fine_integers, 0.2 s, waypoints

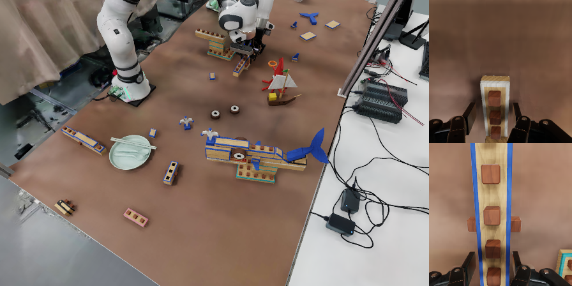R 429 -47 55, 1 18 -98, -100 -6 -2, 52. L 420 41 14, 0 -38 -93, 100 5 -2, 52. Camera 838 -1160 901, -28 50 -82, 88 48 -1
42889,-4725,5467,-21828,20582,1775,5222,42050,4056,1374,19638,20660,-4090,5159

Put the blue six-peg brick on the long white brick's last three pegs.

42727,-4816,5440,-21864,20619,1824,5234,42333,4215,1473,19570,20610,-4053,5189
